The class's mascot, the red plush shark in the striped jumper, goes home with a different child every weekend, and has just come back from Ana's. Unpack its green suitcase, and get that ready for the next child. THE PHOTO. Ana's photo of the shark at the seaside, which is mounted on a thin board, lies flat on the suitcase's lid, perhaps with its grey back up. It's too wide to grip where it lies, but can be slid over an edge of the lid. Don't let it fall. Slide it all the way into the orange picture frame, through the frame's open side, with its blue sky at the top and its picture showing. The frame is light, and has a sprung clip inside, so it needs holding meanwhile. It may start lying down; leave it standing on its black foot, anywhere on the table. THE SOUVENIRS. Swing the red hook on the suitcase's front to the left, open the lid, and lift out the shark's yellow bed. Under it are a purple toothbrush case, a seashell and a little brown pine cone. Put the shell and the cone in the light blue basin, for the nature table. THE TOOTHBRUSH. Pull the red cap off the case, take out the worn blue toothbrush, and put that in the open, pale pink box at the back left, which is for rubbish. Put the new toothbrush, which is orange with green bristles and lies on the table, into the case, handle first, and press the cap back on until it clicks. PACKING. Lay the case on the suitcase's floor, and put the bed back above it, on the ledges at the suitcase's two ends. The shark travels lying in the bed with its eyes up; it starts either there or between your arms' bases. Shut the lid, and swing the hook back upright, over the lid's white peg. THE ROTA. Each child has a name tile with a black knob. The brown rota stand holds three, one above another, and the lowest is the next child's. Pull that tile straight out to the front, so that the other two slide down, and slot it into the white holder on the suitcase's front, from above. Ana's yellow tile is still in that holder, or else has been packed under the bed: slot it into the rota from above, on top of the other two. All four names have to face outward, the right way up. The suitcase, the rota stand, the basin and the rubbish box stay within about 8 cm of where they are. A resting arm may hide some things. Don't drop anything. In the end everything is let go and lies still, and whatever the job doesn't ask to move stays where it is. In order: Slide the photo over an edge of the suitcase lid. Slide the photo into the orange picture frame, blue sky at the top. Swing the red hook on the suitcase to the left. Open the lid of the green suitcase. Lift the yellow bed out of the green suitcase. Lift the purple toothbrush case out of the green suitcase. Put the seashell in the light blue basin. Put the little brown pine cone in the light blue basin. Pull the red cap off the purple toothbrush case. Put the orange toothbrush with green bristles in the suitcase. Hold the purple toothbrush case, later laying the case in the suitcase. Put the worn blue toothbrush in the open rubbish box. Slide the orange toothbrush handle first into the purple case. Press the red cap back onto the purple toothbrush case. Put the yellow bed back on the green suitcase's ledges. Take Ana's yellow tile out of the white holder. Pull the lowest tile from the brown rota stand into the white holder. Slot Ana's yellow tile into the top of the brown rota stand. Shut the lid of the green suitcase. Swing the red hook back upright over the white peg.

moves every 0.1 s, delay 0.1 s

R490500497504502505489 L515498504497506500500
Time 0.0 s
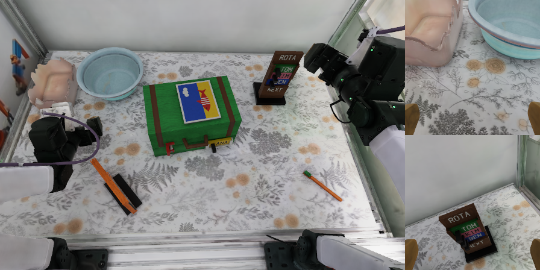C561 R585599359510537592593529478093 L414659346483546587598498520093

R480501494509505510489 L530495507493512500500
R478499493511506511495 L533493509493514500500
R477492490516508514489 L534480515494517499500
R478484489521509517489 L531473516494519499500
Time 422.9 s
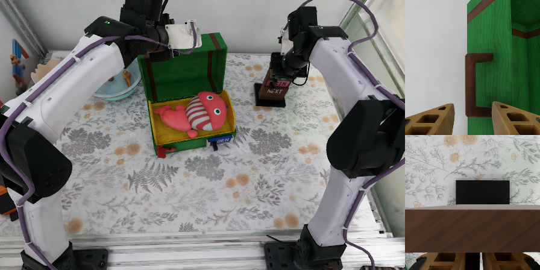C561 R570639383502589545600499496012 L489610385534558574515574435031

R499500496
R498500496
R498500496
R498500496
R498500496499499500518 L505504512501501499500
R498500496499499500518 L511508524503502498500
R499498497499499501510 L513515529502502499491
R500495499 L514524527500502500491
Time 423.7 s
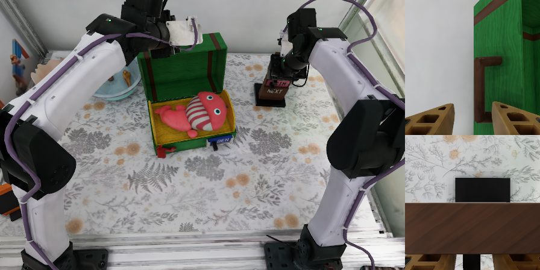C561 R570640382502590544600499496029 L490609388534557575516575436029

R499492497 L511521516499502500495
R498489496499500500500 L508518508498502500500
R498484491 L505519507
R498480487498500500500 L505519507
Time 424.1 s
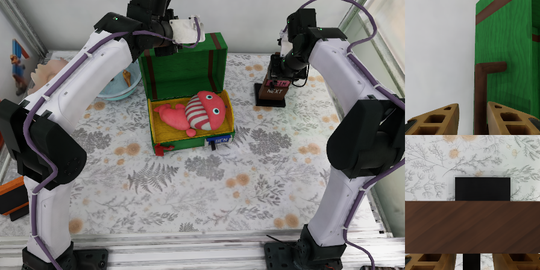C561 R570640382502590543600499496029 L491611391534557575516575436023

R500477486 L505519507
R500473486499501500500 L505519507
R499472489 L505519507
R499468493503501501500 L505519507
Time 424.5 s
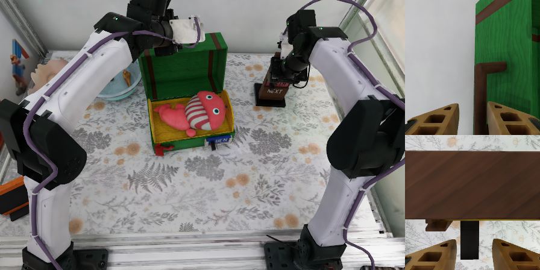C561 R570640379503592539600499496029 L491611391534557575516575436023

R499467495505500501500 L505519507
R499466495505500501500 L505519507
R499464496506499501500 L505519507
R499465496506499501500 L505519507
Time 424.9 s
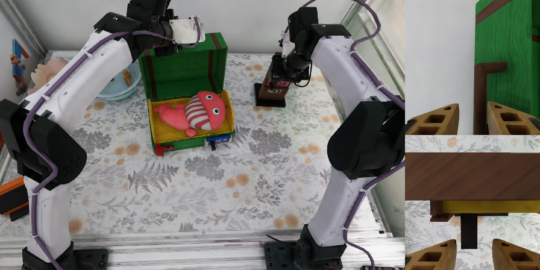C561 R570638378503592539600499496029 L491611391534557575516575436023

R499469496505499501500 L505519507
R499472496505499500500 L505519507
R499474496504499500500 L506519507
R499475496504499501500 L505519507
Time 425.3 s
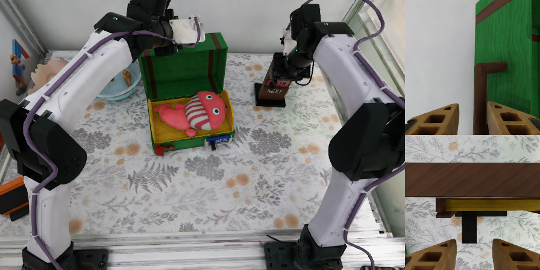C561 R570636378503591541600499496029 L491611391534557575516575436023

R499475496504499501500 L505519507
R499477497504499500500 L505519507
R499484498 L505519507
R499495499 L505519507
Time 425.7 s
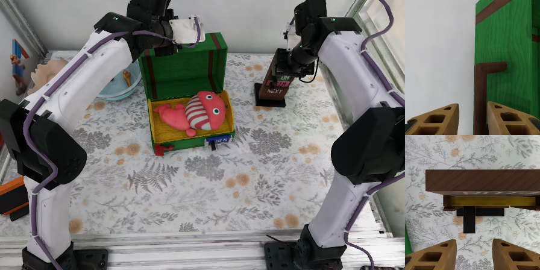C561 R570630378502590544600500496029 L491611391534557575516575436023

R499504499 L505519507
R499506500 L505519507
R499506501 L505519507
R499505501 L505519507
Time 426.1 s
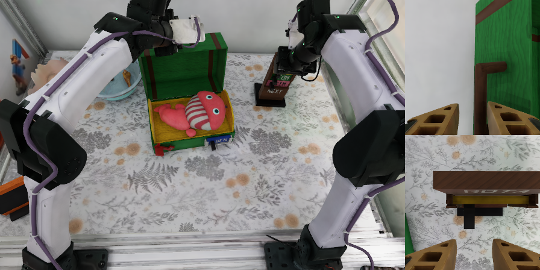C561 R570628377502589545600499496029 L491611391534557575516575436023

R499505502 L505519507
R499505502 L505519507
R499505501 L505519507
R499505501 L505519507
R500505501 L505519507
R500504501 L505519507
R500505501 L505519507
R500504501 L505519507
R500504501 L505519507
R500504501 L505519507
R500504501 L505519507
R500503501 L505519507
L505519507
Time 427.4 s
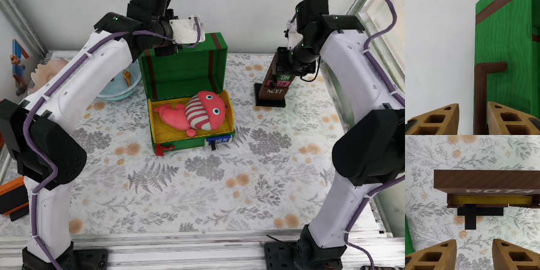C561 R570629377502590544600499497029 L491611391534557575516575436023

L505519507
L505519507
L505519507
R490502492506494501500 L505519507498501501495
R480503483511487502500 L505519507498501501495
R478502469512485502500 L505518508499501501494
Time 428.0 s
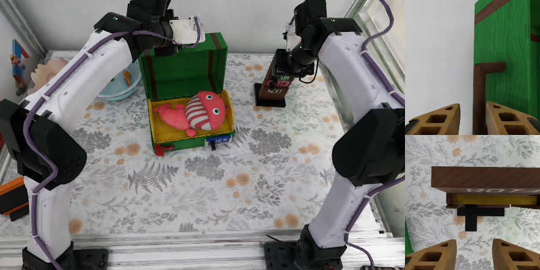C561 R569634375502590543600499499029 L491611391534557574515575435020

R478483469517484503500 L505517508499501501494
R483470481520488503500 L504517507499501501494
R485475480519489503500 L504516507500500501494
R485485476516489503500 L503515507500500501495
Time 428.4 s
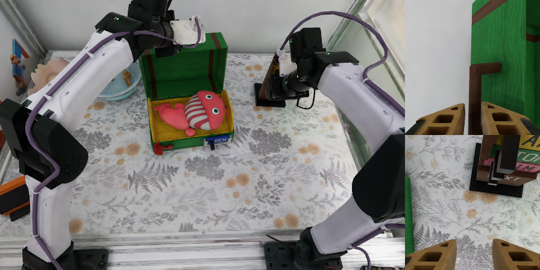C561 R564637362495588547599499512029 L492612391535558574515574434011

R487491475512490503500 L503514508500500501495
R487491473511491503500 L503508508502499500495
R488491472511492503500 L503503507503498499495
R488495468510492502500 L504499506504498498495
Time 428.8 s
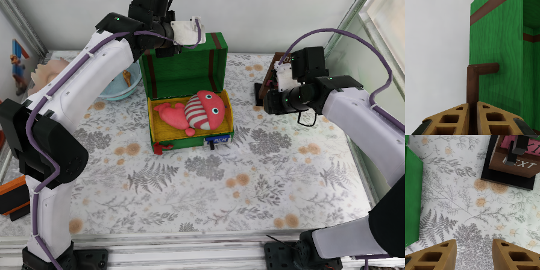C561 R562640352490586550598500520029 L492612391535558573515574434003

R493490479508495502500 L505495493504496497500
R498484492507499502500 L506492479504495497500
R501483501506500502500 L504491477503495497500
R501485501506501502500 L505487468502496497507
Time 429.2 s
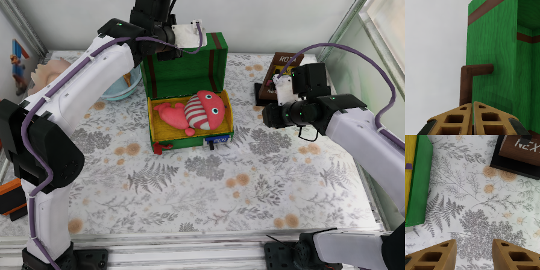C561 R560641345488585551597499524029 L493615388534558574516574434000

R501485501506500502500 L508475463504497495500
R500485501506500502500 L506470464505497495500
R500485501506500502500 L508471461506498494500
R499485501506500502500 L507476460506497494500
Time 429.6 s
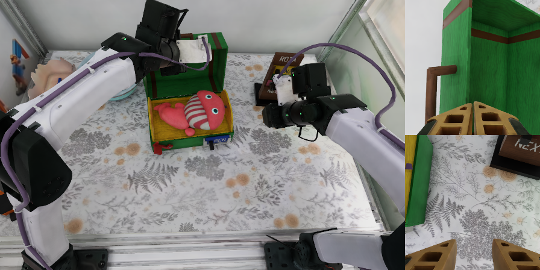C561 R560641345488585552597499524029 L496616378533561573516572433000

R499486501505500502500 L504481466505497495500
R499491501504500501500 L506482466506497494514
R499497501 L507483464507497493506
L504484470507497494500
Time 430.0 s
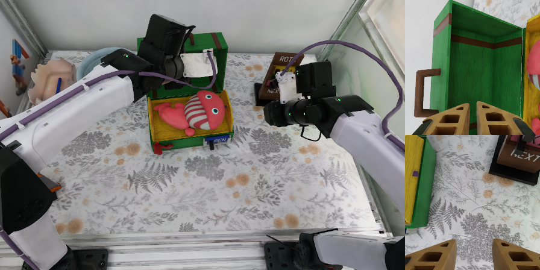C561 R560637345487582555597499524029 L498617367533560573517572433006

L506483471511497494504
R500502500 L507484471515497494508
R500503499 L506492465519497496512
R500503499 L509493463522497496508
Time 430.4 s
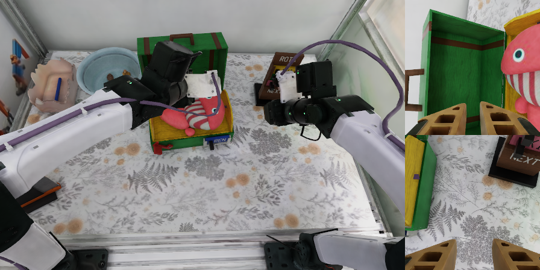C561 R560636346486582556597499524029 L501621356533557575516575436012

R500502499 L505485477521497495505
L503485483521496495500
L502488484522496494500
L500493481521496495500
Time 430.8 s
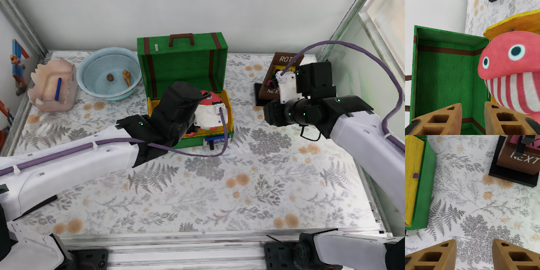C561 R560637345486582556597499524029 L505628346532548581514583446018

L502499478519498496500
L502500480519498496500
L500506481518497497500
L499501488514497497500
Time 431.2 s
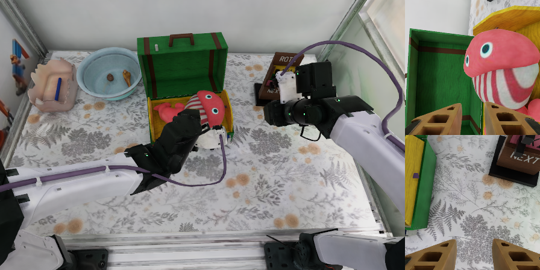C561 R560637345486582556597499524029 L506635338532538587512589457018

L500510489513497498500
L498516488514497499500
L497515488511498500500
L498515488511498500506
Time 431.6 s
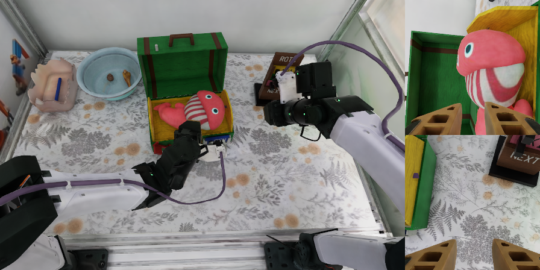C561 R560637345486582556597499524029 L506642334531530590510593466018

L498506492513498497506
L498502494512498496500
L497506493508499499500
L497502495506499499500
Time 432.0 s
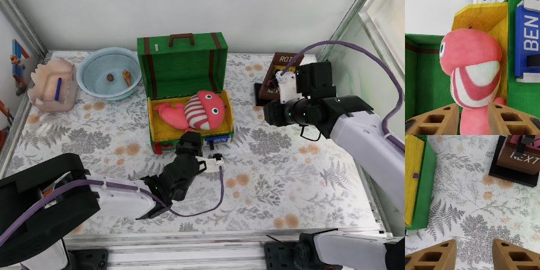C561 R560637345486582556597499524029 L507649332530524592508596473024

L497504494504499499500
L497509493503500501500
L496510493
L496509493502500502500
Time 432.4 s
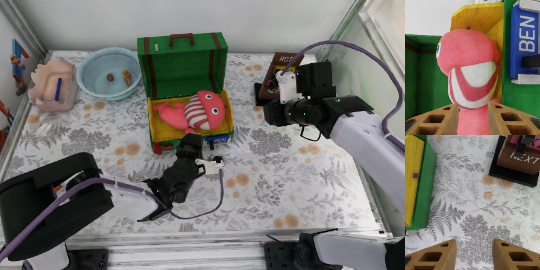C561 R560637345486582556597499524029 L507651331531521593508597475024

L497508494
L497508493501500502500
L497508493
L496505494
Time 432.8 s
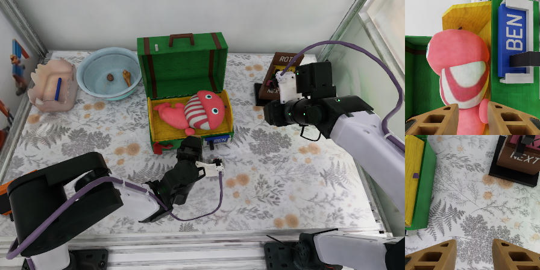C561 R560637345486582556597499524029 L507654331531522593506597475024

L496503494
L495502495
L495502495
L495502495
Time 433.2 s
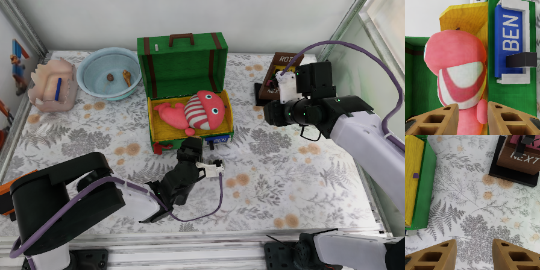C561 R560637345486582556597499524029 L507655331531522593506597475024

L495502495
L497501496
L499500497
hold
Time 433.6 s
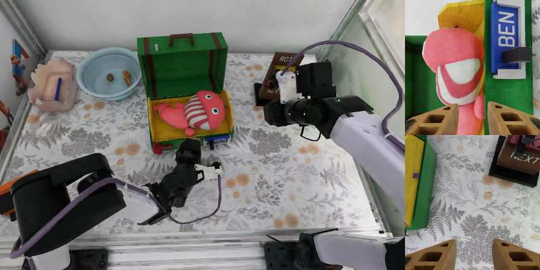C561 R560637345486582556597499524029 L507655330530522593505597476024

hold
hold
hold
hold
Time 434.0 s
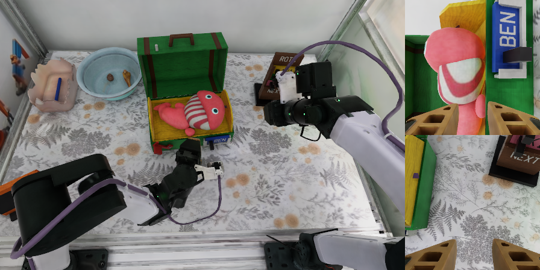C561 R560637345486582556597499524029 L506655329530521593506597476024

L506485498494503503500
L512469496489505506500
L514444504488506503500
L517423513490506496500
L509434524488506497500
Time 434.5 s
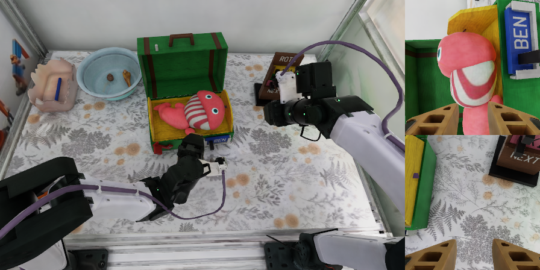C561 R560637345486582556597499524029 L509644330531527591502596471024

L501455532485505501500
L495476536483505504500
L494483533482505503500
L496487527483506502500
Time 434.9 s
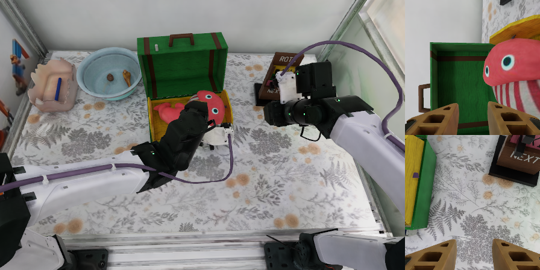C561 R560637345486582556597499524029 L509628343532533589504593464024

L496487527484506501500
L496489528484506500500
L495491529483506500500
L493489529483506499500
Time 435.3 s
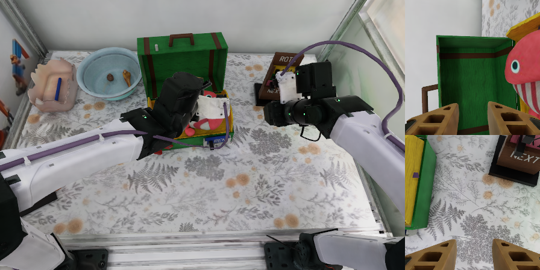C561 R560637345486582556597499524029 L506621355533542584503589455024

L491488529483507498500
L490489527483507498500
L486492526483506497500
L484494524482505496500
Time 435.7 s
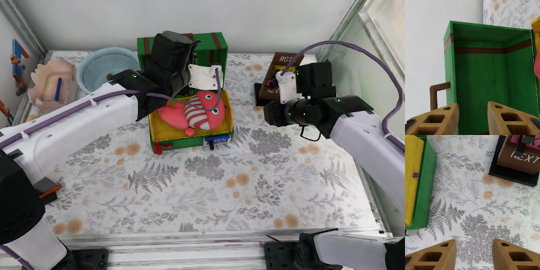C561 R560637345486582556597499524029 L502615368535550579504584446024

L482495524482505496500
L488498512485505496500
L490500510489503496500
L493501507491502496500
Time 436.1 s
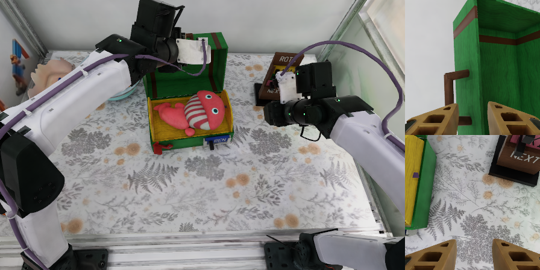C561 R560637345486582556597499524029 L495613379536556574506578438024

L494496513494501495500
L494494513495500495500
L491493512496499495500
L493492509496500495500
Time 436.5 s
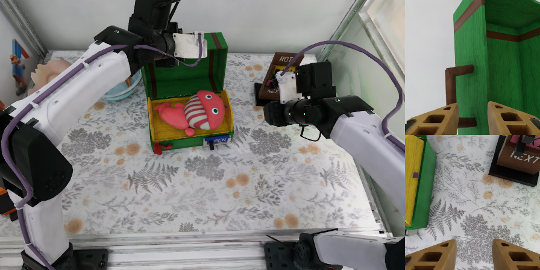C561 R560637345486582556597499524029 L493613384536558573507577436024

L495493506496500495500
L497493504496501495500
L497495502496501496500
L497495502496501496500
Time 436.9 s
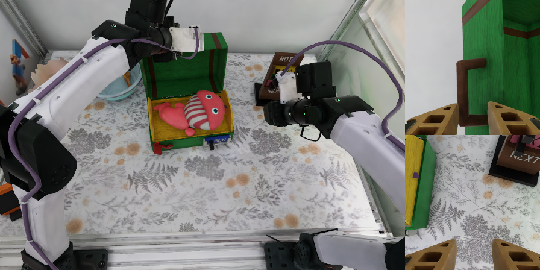C561 R560637345486582556597499524029 L491612387536557574509577436024

L497495503496501496500
L496494504496501496500
L497495502496501496500
L498496499496502497500
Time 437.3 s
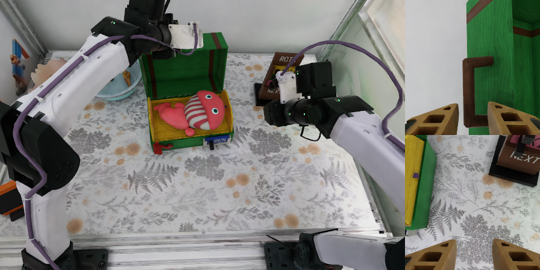C561 R560637345486582556597499524029 L490612389535557574510577436024

L499496497496502497500
L500496496497502497500
L499495497497502496500
L499496497497502496500
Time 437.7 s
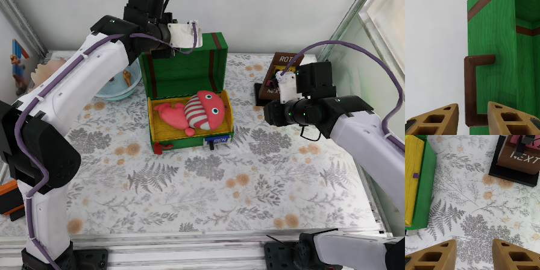C561 R560637345486582556597499524029 L490612389536558574510576436024

L499495497497501497500
L500496498498501498500
L501498498
L501502499
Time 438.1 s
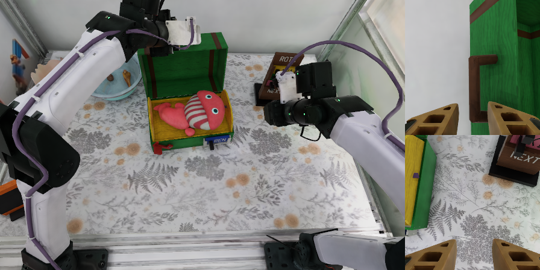C561 R560637345486582556597499524029 L490610389538558572511575435024

L500504499
L500503500
hold
hold
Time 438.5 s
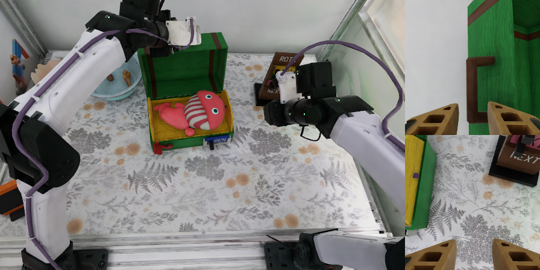C561 R560637345486582556597499524029 L490610388539558571511574434024

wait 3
L502506506
L505509510500499501500
L505508510
L505504510
L504499507
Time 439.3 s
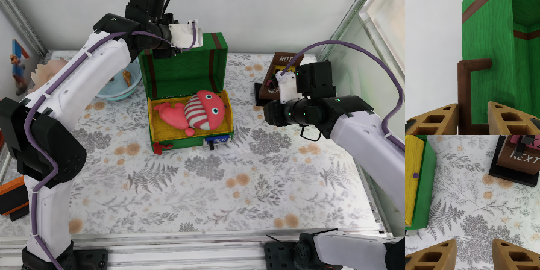C561 R560637345486582556597499524029 L491614391538560571510573433024

L505501508
L504502505
L504504505
L503504506
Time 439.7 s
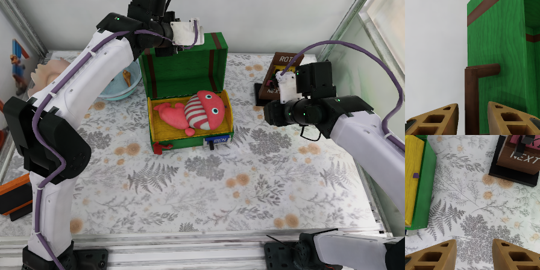C561 R560637345486582556597499524029 L492614393539558572511574434024

L504505507
L504506505499500500500
L502505502
L501505500
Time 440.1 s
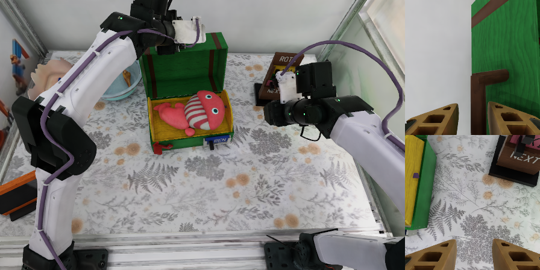C561 R560637345486582556597499524029 L493614396539557572511575435024

L501505499
L501505499
L501505499
L501505499
L501505499
L500505499
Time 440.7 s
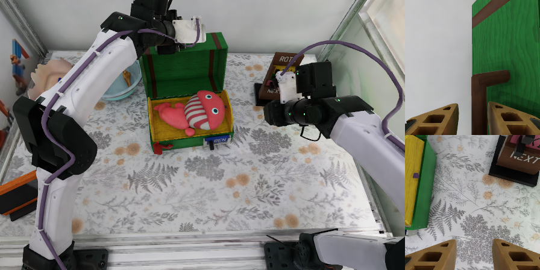C561 R560637345486582556597499524029 L494614396539557572512575435024

L501504499
L501505499
L500505499
L500504499
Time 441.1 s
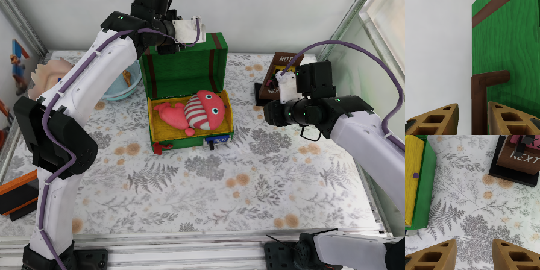C561 R560637345486582556597499524029 L494615396539557572512575434024

L500504499
L500504499
L500504499
L500504499
L500504499
L500504499
L500504499
L500504499
L500504499
L500504499
L500504499
L500504499
L500504499
L500504499499500501495
L500504499499500501495
L500503499500500501494
L499501500500499501494
